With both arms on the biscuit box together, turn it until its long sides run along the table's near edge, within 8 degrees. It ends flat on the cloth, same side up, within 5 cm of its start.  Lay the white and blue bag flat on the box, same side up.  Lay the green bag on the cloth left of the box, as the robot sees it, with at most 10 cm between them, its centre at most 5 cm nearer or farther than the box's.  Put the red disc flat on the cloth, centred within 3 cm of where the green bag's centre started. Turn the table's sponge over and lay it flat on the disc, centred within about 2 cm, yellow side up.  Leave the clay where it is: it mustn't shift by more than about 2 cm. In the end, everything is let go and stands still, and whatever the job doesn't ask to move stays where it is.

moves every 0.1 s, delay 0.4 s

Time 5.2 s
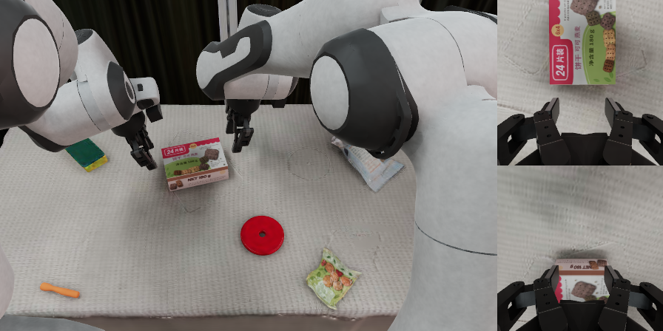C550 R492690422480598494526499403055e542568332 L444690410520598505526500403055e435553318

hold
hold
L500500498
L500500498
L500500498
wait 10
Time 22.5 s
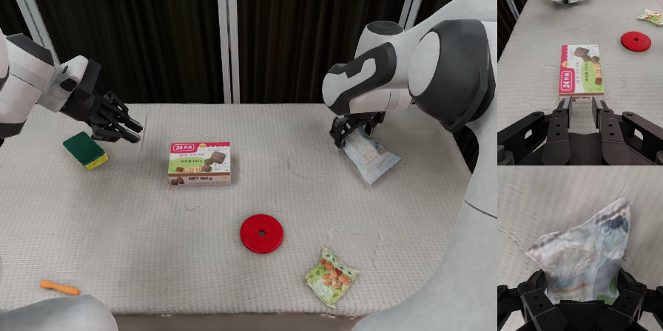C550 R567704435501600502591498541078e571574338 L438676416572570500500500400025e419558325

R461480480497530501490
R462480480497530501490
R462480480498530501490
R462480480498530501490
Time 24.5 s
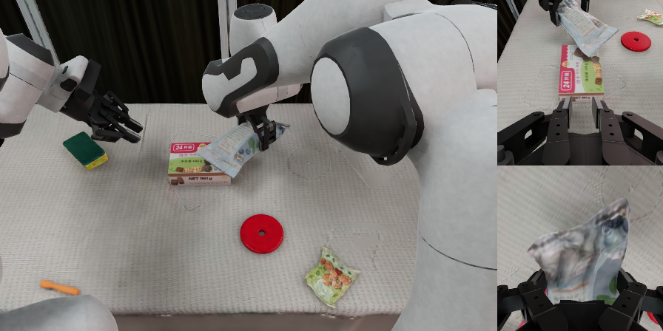C550 R502688422501600502555502416078e541564327 L438676416572570500500500400025e419558325

R464505494497527501490 L546507502
R472504496497522501490 L542505502
R478510497497518501490 L541506502
R483513498497515501490 L537506502499497499500
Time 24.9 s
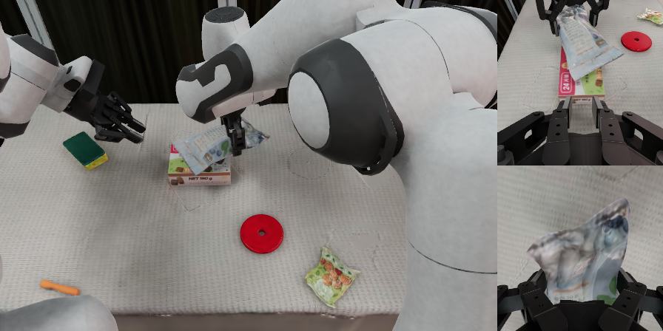C550 R490688419501600502528502404078e535565326 L441677416571570499499500400025e420558325

R489513498497511501490 L527504502499497499500
R493515499497508501490 L522506501499497499500
R496516500498505501490 L519508502500497499500
R498513501498504501490 L513506502500497498500
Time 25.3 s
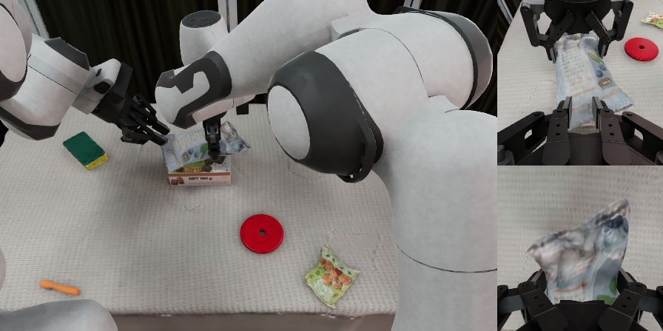C550 R480689417500600502508502400078e531567327 L454680416571570498498500400025e423559327

R498513502499503501490 L512508501500497498500
R497512502499503501490 L510509502
R496511502499502502490 L509509502
R496509503 L508506502
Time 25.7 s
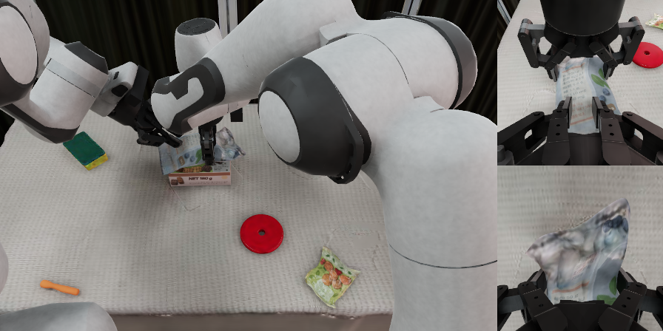C550 R479693417501600501503501400078e529570328 L461682417571570499498500400025e425559328

R496506503500502502490 L507506502
R496504503500502502490 L507505502
R496503503500502502490 L507506502
R496502503500502502490 L508507502
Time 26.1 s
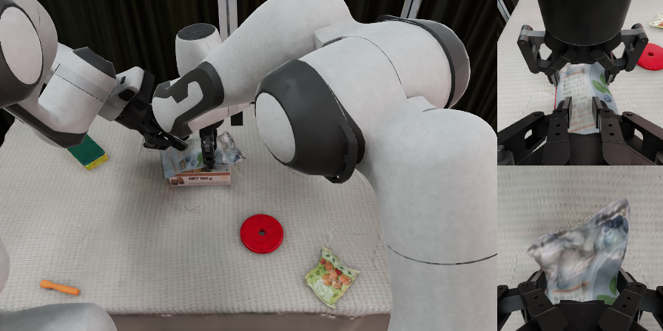C550 R479696416502600500502500400078e528571329 L464685416571570499499499400025e425560329

R496503502500502502490 L508506502
R497503502 L506504502
R498502502 L504501503
R498501502 L504500503
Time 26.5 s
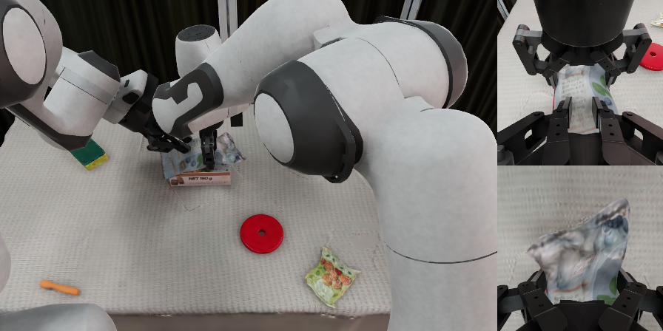C550 R479697416502600499502499400078e528572329 L465687416571570499500499400025e426561330

L504499503
L503500502
L502500501
hold
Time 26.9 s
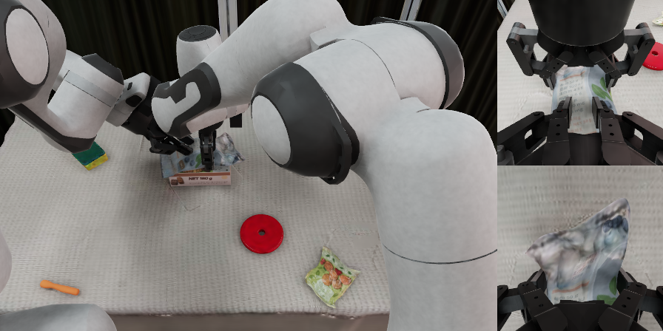C550 R478697417501600499500499400078e528572329 L466688416571570499500499400025e426562331

hold
hold
hold
R501500499500500500514
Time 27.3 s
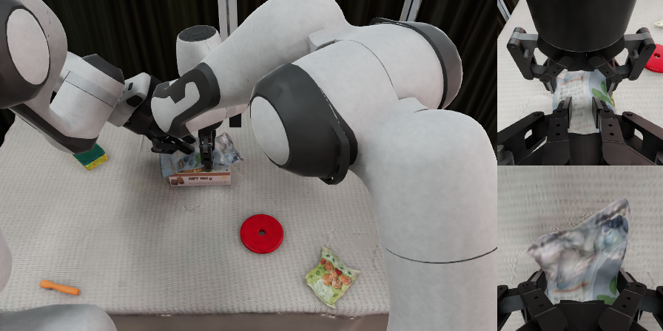C550 R478698417500600500499500400078e527572330 L467688417572569500500500400025e426562331

R501500499500500500507
R501500499500500500507
hold
hold
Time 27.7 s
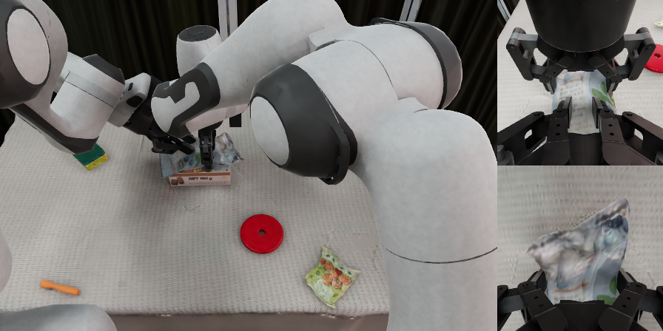C550 R478698417500600500500500400078e527572330 L467688417572569500500500400025e426562331

hold
hold
hold
hold
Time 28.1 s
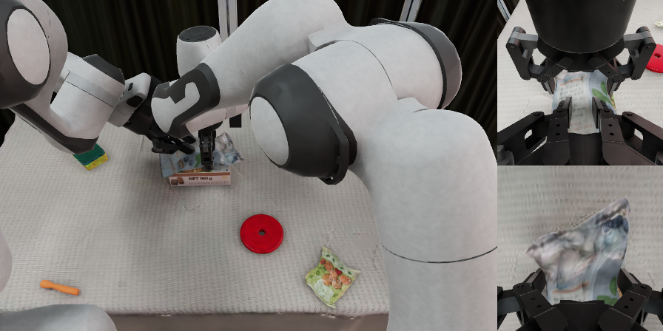C550 R478698417500600500500500400085e527572330 L467688417572569500501500400025e426562331

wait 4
R501489499
R501479499
R501468499
R501461497
R507457495499499499500
R512455492498497499500 L501502498
R527462489498493499500 L501503498
R541473485497490499500 L501502498
R545484483497490499500
